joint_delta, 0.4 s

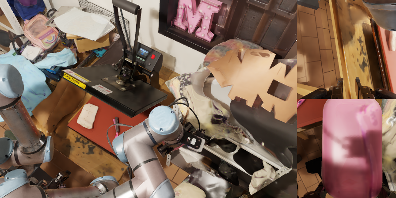R joints 55 -124 110 -93 -88 81, 339 -367 404, 26 -15 -95, 87 -40 30, 86. L joints -53 -101 147 -92 -66 -52, 71 53 69, 75 5 -66, 66 -19 73, 23. Camera -34 -444 1318, 45 26 -85, 50 -87 0

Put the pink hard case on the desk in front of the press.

R507279658567533410461 L500500500500500500501
